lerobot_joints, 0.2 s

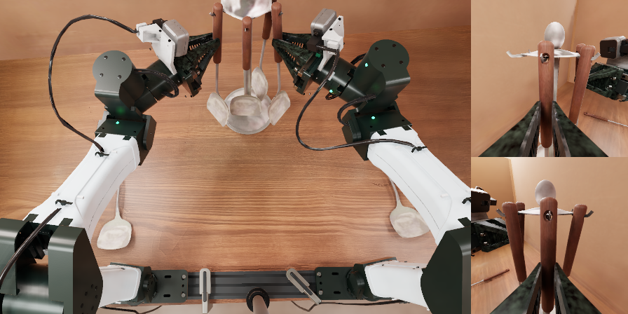R joints 11 90 58 33 -41 1, 427 -61 334, 62 79 5, 79 -62 0, 16. L joints -8 91 55 40 44 -4, 428 64 339, 62 -78 5, -79 -62 -1, 16. Camera 50 10 786, 33 3 -94, -2 -100 -4
{"right_j1.pos": 11.1, "right_j2.pos": 89.7, "right_j3.pos": 57.8, "right_j4.pos": 33.5, "right_j5.pos": -41.5, "right_j6.pos": 0.6, "right_grip.pos": 18, "left_j1.pos": -8.3, "left_j2.pos": 90.5, "left_j3.pos": 55.2, "left_j4.pos": 40.0, "left_j5.pos": 43.7, "left_j6.pos": -4.5, "left_grip.pos": 17}

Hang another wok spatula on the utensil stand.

{"right_j1.pos": 11.2, "right_j2.pos": 90.3, "right_j3.pos": 58.1, "right_j4.pos": 33.3, "right_j5.pos": -41.2, "right_j6.pos": 1.0, "right_grip.pos": 0, "left_j1.pos": -8.5, "left_j2.pos": 91.0, "left_j3.pos": 55.1, "left_j4.pos": 40.9, "left_j5.pos": 43.2, "left_j6.pos": -4.8, "left_grip.pos": 0}
